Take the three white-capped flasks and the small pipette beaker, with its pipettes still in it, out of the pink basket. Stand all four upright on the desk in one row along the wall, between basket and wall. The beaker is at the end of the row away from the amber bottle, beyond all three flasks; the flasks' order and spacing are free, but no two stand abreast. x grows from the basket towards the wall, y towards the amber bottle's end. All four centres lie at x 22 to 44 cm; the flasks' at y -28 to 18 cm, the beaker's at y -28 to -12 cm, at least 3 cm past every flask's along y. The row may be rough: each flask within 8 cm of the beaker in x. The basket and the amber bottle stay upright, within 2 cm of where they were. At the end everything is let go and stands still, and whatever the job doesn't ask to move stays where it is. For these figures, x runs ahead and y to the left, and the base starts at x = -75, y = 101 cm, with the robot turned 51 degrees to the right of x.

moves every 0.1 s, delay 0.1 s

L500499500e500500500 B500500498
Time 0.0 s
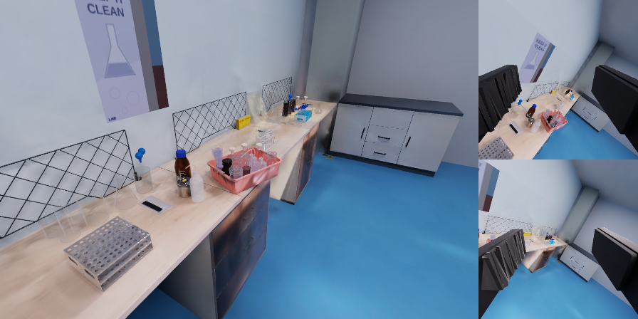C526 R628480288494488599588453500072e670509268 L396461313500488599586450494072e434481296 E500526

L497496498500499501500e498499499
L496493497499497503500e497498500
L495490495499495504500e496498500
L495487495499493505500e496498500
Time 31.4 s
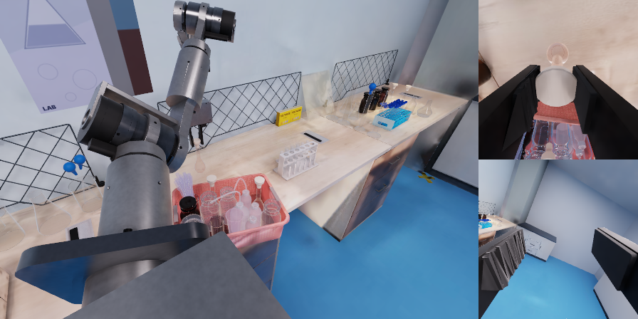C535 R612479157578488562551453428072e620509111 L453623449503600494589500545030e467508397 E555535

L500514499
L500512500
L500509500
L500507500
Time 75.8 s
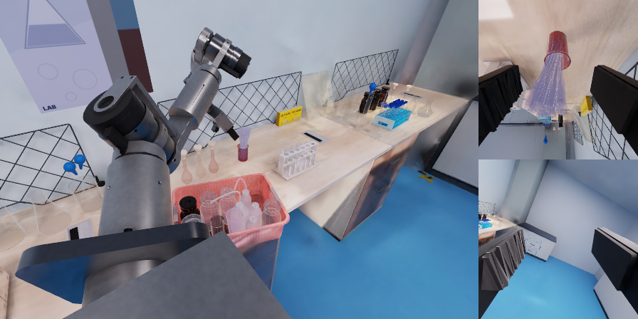C535 R612479157578488562551453428072e620509111 L488625476547583529447500585069e478521401 E555535

hold
hold
hold
hold
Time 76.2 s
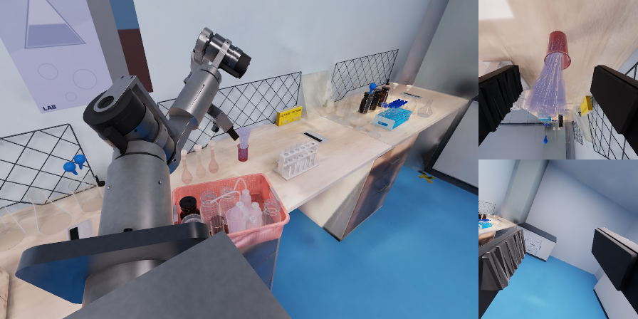C535 R612479157578488562551453428072e620509111 L488625476547583529447500585069e478521401 E555535

hold
hold
hold
hold
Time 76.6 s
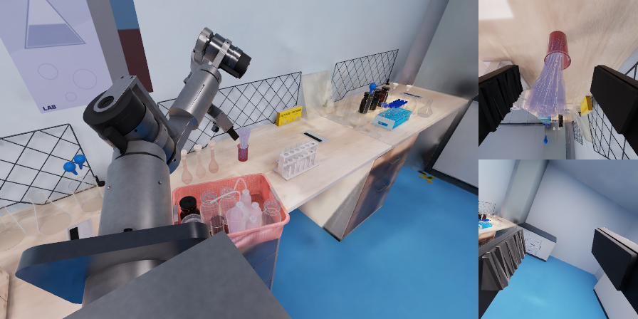C535 R612479157578488562551453428072e620509111 L488625476547583529447500585069e478521401 E555535

done
